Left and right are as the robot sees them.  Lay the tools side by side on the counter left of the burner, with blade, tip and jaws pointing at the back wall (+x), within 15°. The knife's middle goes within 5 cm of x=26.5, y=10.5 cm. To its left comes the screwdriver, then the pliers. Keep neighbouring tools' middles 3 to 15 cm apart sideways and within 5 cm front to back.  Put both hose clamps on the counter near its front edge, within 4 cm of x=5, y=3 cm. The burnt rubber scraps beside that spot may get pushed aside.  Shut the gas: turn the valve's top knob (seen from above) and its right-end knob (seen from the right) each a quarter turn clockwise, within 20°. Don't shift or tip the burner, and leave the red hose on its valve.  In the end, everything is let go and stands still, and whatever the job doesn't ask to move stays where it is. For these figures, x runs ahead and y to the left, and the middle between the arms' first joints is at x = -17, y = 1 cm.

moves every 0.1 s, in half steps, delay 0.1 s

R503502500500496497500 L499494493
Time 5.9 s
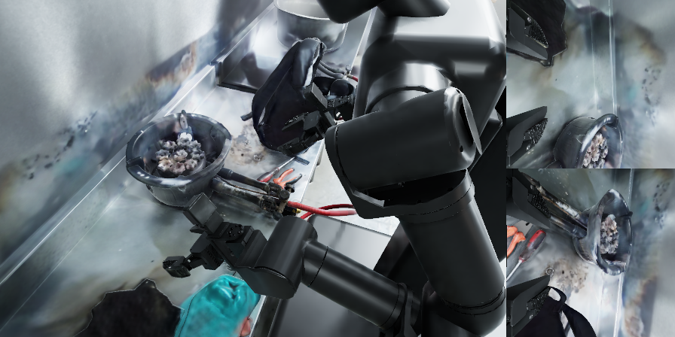C545 R522669448420558518520497598083e649599416 L458669352429558540548500588083e578621290

R506502498502490496500 L499486486
R513510497504480492500e514482577 L497474471e490488459
R520518496505472488500e515478597 L495468460e487482446
R527532498509466482500 L494466445
R529542494507466484500 L493468441
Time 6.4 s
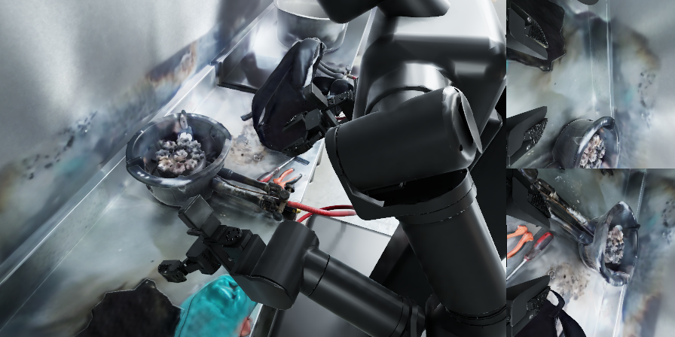C545 R525673446423564504500493600083e650596430 L457663344429558540548499587083e577618284

R529548497507466484494 L492472437
R527552498507466484494 L493476435e503472456
R526552500509464485491 L496480433e505468452
R526554497507464484493 L495484431
R525556492506466482495 L496486433
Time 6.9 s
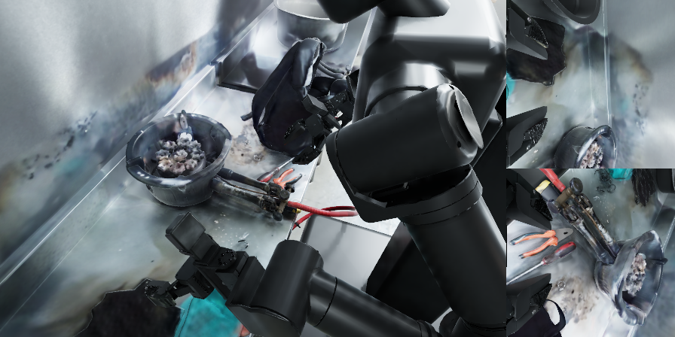C545 R532685445435574486467490594075e647594447 L455657329429558540549499587083e578613276

R522556492507466484500 L495488431
R518552493507468484500 L496494433
R512544493506472485500 L497496440e507472471
R506532495504478489500 L499498454e504474473
R505526496504482492500 L499500462
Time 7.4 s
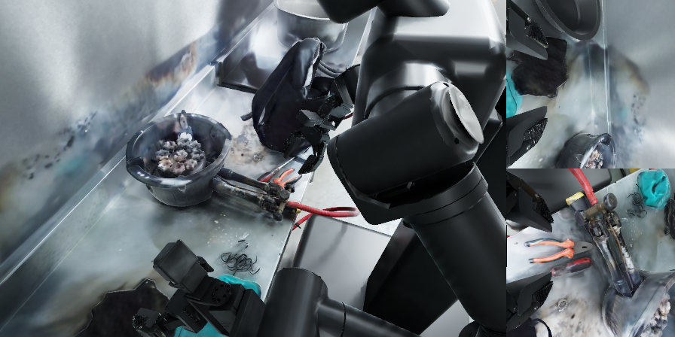C545 R536696443450583474443491582072e639595461 L454654315428557540548500588083e580608271

R502522496504484492500 L500500469
R499518496502486493500 L500500474
R499514498502490496500 L501500479
R500512500502490496500 L500500482
R500510497502492496500 L501502486
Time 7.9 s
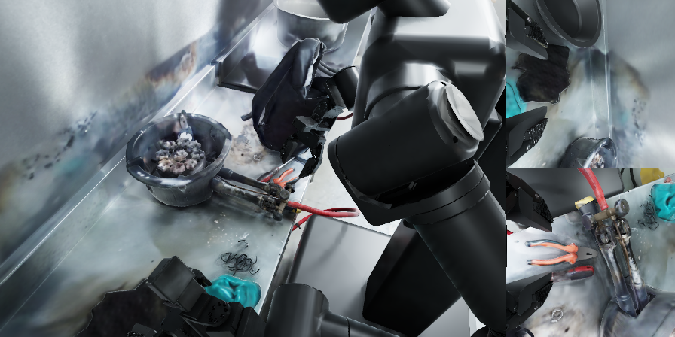C545 R537701442458586471434493575072e634597465 L454654309429558540548500588083e581605269

R498504501 L500502487
R502502499 L501500486e500488487
L500500484e500488487
L500502490
L500502497
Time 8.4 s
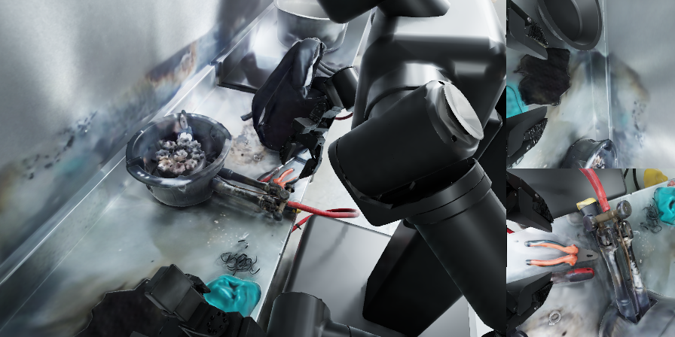C545 R536701442459586471433493574072e633597466 L454654306428558539548500588083e581603267

hold
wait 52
R496506498
R493510495500502500500
R495512494500504500500
R495512494
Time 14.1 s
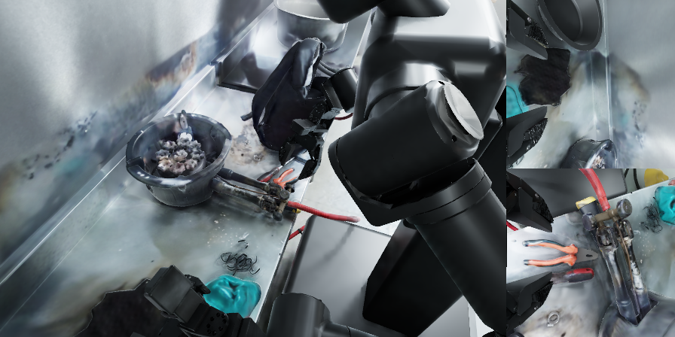C545 R536702441459586471433493574072e632599466 L454654306429558540548500588083e581603267

R493512495500504500500
R493514495
R493514495
R493514495
R493512495
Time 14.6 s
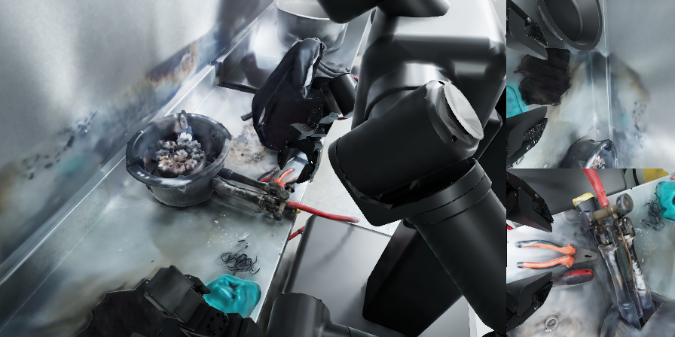C545 R534705440459587472434493575072e631602464 L454654306429558540548500588083e581603267

R493514495500502500500
R492514496
R493514495
R496510498
R496510498
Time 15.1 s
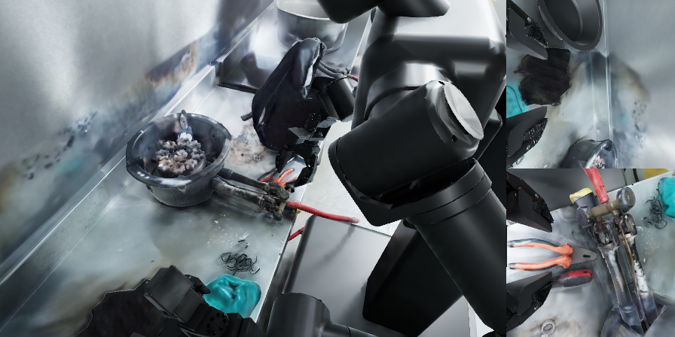C545 R532708438459587472435493575072e629605462 L454654306429558540548500588083e581603267

R493512498
R493514495
R493512495
R495508497
R495506497
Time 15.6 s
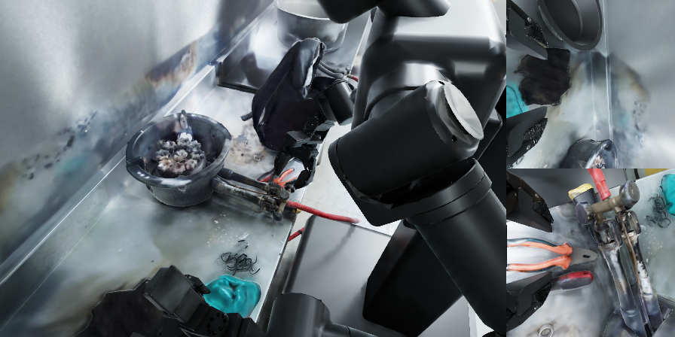C545 R531711438459587472435493575072e628607462 L454654306429558540548500588083e581603267

R495508497
R495508497
R496508498
R496508498
R500500500
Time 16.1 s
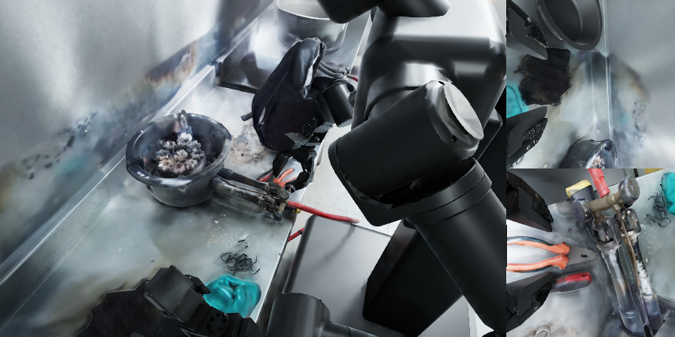C545 R530712437458586472435493575074e627608461 L454654306429558540548500588083e581603267

R500500500
hold
hold
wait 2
R508492504500500500493
R516482507498502501493
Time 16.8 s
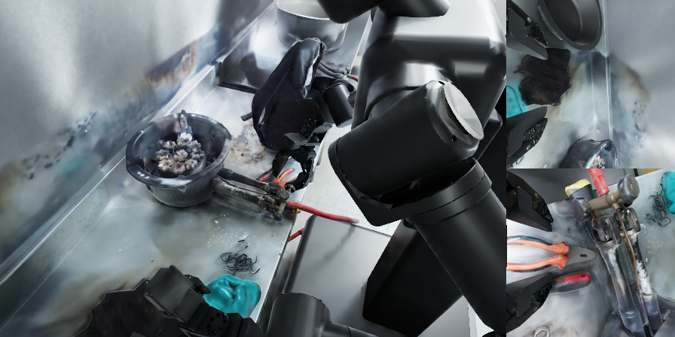C545 R530712437458587472435493575073e627607461 L454654306429558540548500588083e581603267

R514486507498502501460
R504494502500500500460
R499498498500500500460
R499498498500500500460
R499498498500500500460
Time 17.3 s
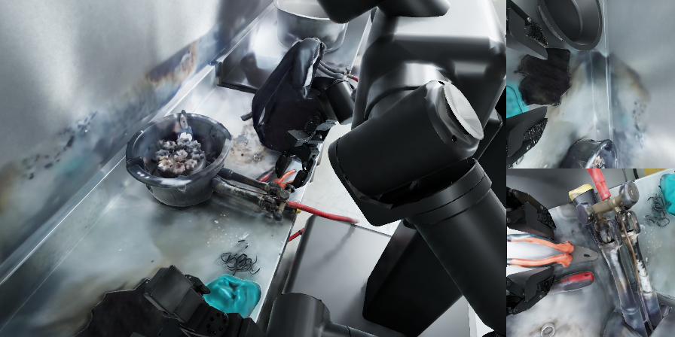C545 R532710438458587472436493576054e629605462 L454654306429558540548500588083e581603267

R499498498498500501460
R497492503
R496488508
R491474520
R486464527
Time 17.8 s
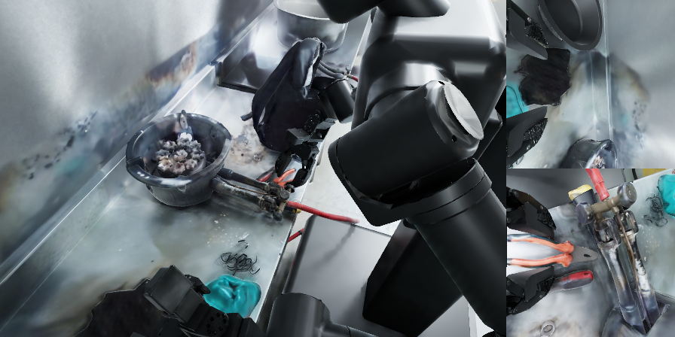C545 R532708439458586471435494576054e629604463 L454654306429558540548500588083e581603267

R479454538
R480448542
R486464530
R493486511
hold
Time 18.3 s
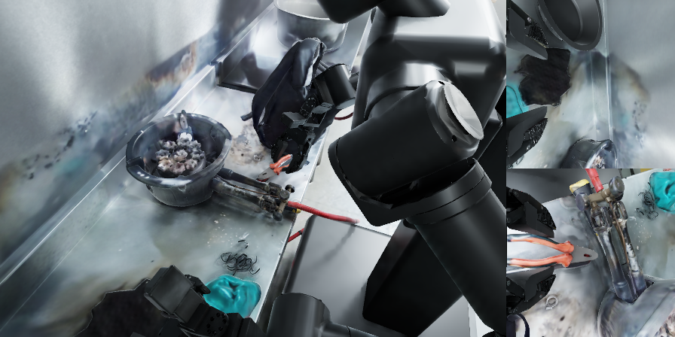C545 R528699447458586472435493576054e629601466 L454654306429558540548500588083e581603267

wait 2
R499490498497504500490
R496480501494510499490
R483456498489520499490
R471438493483526501490
R457436476484522506490
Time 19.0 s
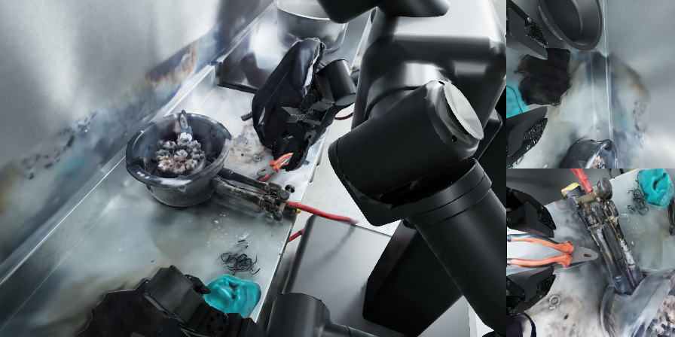C545 R525691444454584470447502585054e630603463 L454654306429558540548500588083e581603267

R455446467487518506490
R453456456488514507490
R450458455489510509490
R452468449489506509490
R453472446489506509490
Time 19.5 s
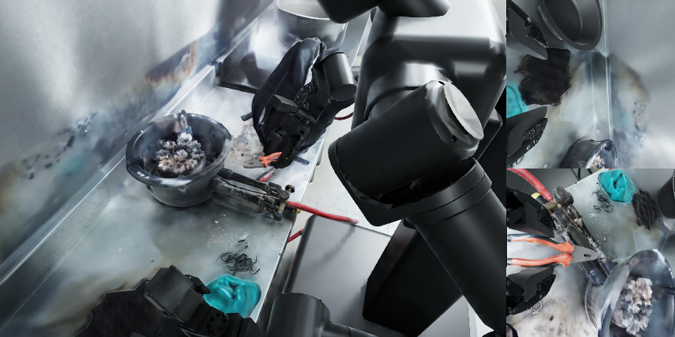C545 R516682434447578467455508589054e628610456 L454654306429558540548500588083e581603267

R453478443491504508490
R453480440491504508490
R453484440491504508490
R455486439489502506490
R453490440491504505490
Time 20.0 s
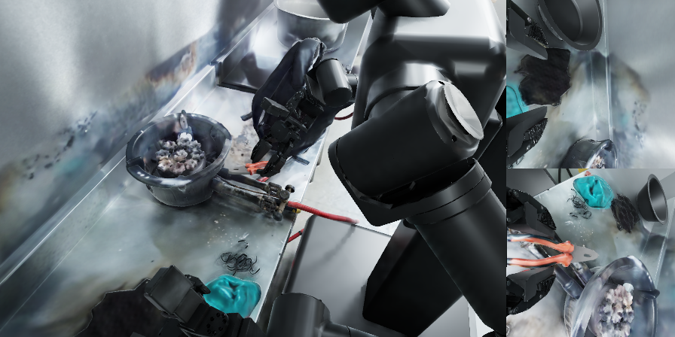C545 R505678420442572462458513590054e621618449 L454654306429558540548500588083e581603267

R453494443491504505490
R453498440490504503490
R453502443488506502490
R454504442487508500490
R454506444486510499490
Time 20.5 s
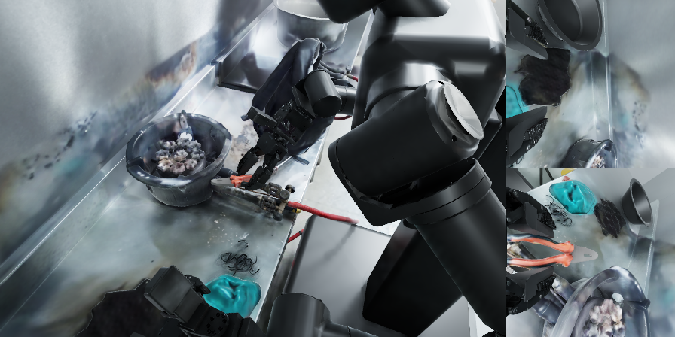C545 R492678404438567459464522591054e611626437 L454654306429558540548500588083e581603267

R456512443485510497490
R453514443486512496490
R454520444486512493490
R454520444485512491490e452514467
R457526448487514490490e453510474
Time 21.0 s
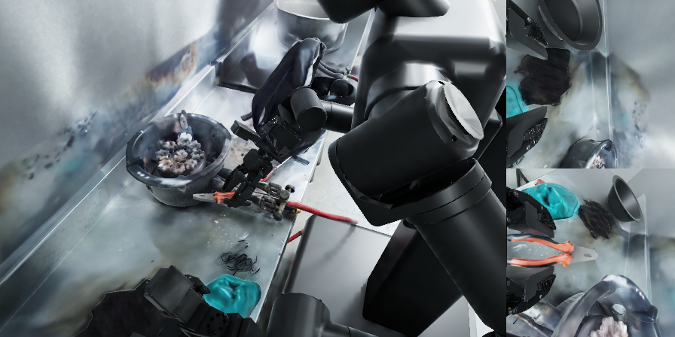C545 R482682391437565457475535590054e601631425 L454654306429558540548500588083e581603267

R455530452490514490490
R455528446491514492490
R455526446492514491490
R457530448495514488490e443504503
R455530452498512488490
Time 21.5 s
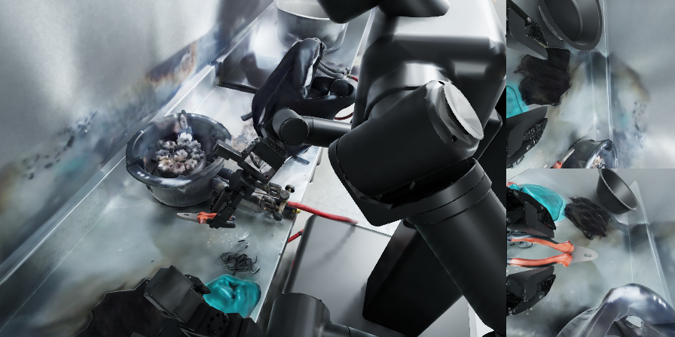C545 R472689378438568461491543590054e589632418 L454654306429558540548500588083e581603267

R456532453501510492490
R456532450502512490490
R457534448502512490490e421490524
R459532453504510492490
R475524476505504493490
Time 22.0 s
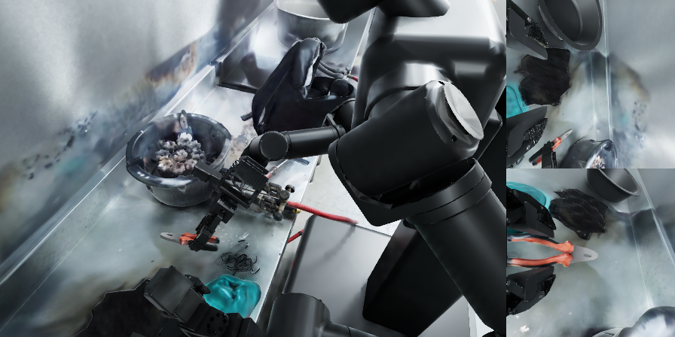C545 R461697366440573469505543590054e573631422 L454654306429558540548500588083e581603267

R481522480503504495490
R478520479502506496490
R482522481503504497490
R486518486503504497490
R488512492
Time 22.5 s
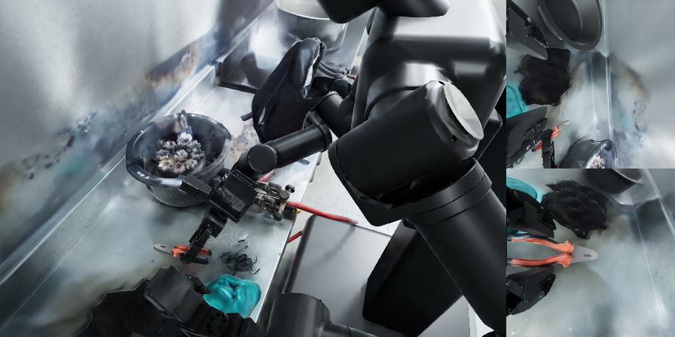C545 R458702361442576472511542590054e562628424 L454654306429558540548500588083e581603267

R489510496503502500490
R493512498
R495514497502504499490
R495514497e474488509
R493512498502502499490
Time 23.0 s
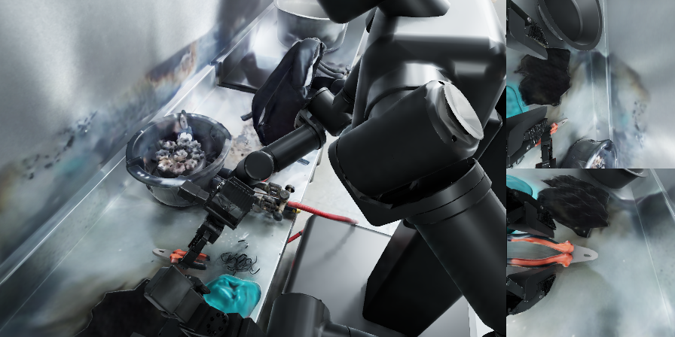C545 R456705359442577473514542590054e557626425 L454654306429558540548500588083e581603267

R493512501
R494506502500502500515
R496500501501500502515
R497498500501500502513
R497498500500500500507
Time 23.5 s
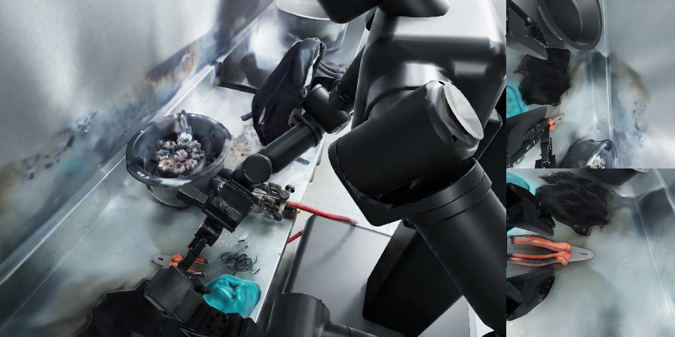C545 R456707359442578474515541590066e554625426 L454654306429558540548500588083e581603267

Re492496506
hold
R499502506
R502504506
R501504502
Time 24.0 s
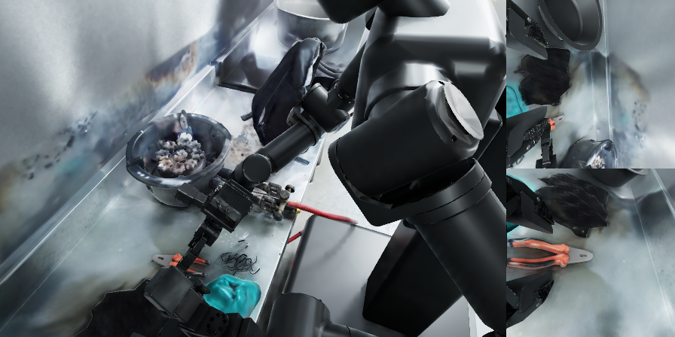C545 R455706359442577474514541590068e553624426 L454654306429558540548500588083e581603267

hold
hold
hold
hold
hold
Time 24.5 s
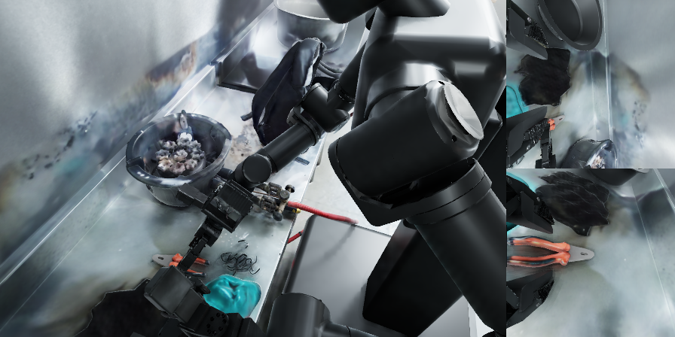C545 R455707359442578474515541590068e554625427 L454654306429558540548500588083e581603267

R504492502
R511486504
R523470509
R535460510
R536452525495512494500
R536450535490526488500e536508540
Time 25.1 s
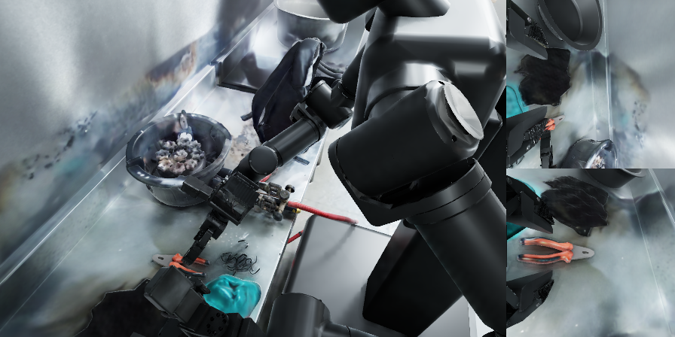C545 R462698364444579477522541588068e560626434 L454654306429558540548500588083e581603267

R533452543487532487500e539508535
R533454546490530490500
R537460545491532489500
R535462549491534489500
R532466549490534490500
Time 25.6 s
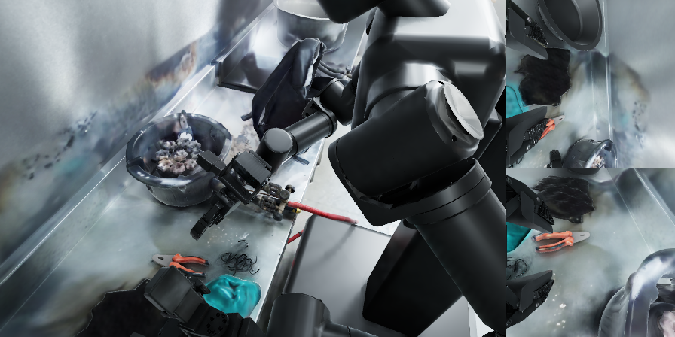C545 R471688377447584487551544574068e571628439 L454654306429558540548500588083e581603267

R533470553491536492500
R535472554491536492500
R536474556491536495500e546504509
R534478560492538496494e546502509
R537482558492536494494
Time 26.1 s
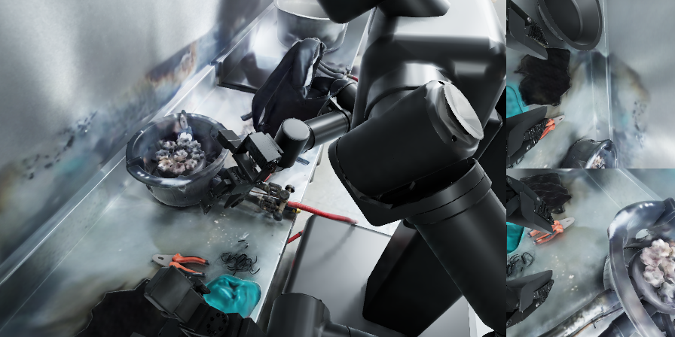C545 R479682391450586497574545550066e583630440 L454654306429558540548500588083e581603267

R537482555491536495493
R535484562492538496500
R538490562493536495500
R538490562493536495500
R538494562492536496500
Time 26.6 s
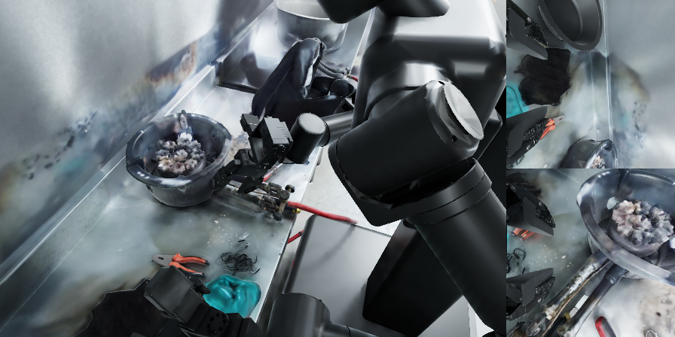C545 R488679405453588507587544524060e593630439 L454654306429558540548500588083e581603267

R540496561492536496500
R542502564493534495500
R541502562493532495500
R544508562495532494500
R544510560495530494500
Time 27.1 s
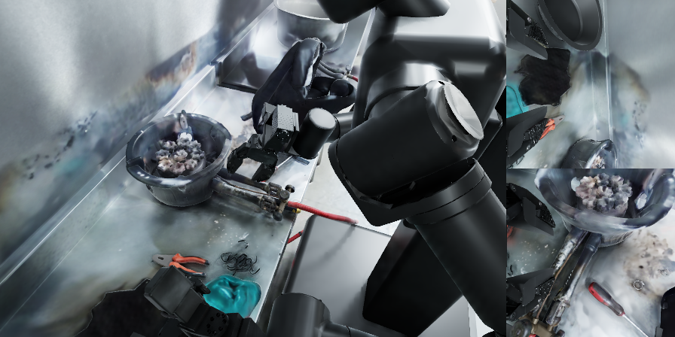C545 R497679420460591514591541494060e602629438 L454654306429558540548500588083e581603267

R544516557496528493500
R544520557496528493500
R545524554498528491500
R548528551497528490500e525498480
R544534547497528490500e517500476
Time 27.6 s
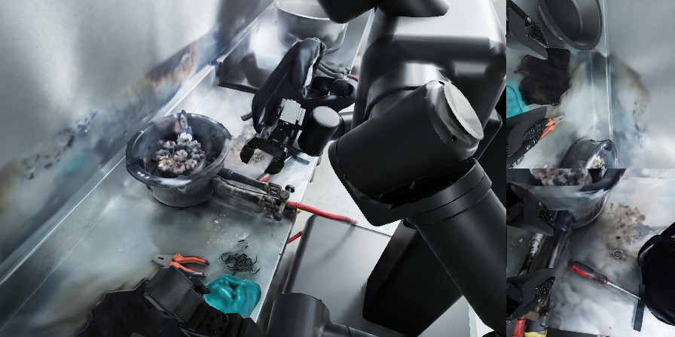C545 R508684433470594519589534471060e607628436 L454654306429558540548500588083e581603267

R540536542497528490500
R528528531499520493500
R519524523499520493500
R517524520498520491500
R512522518498520494500
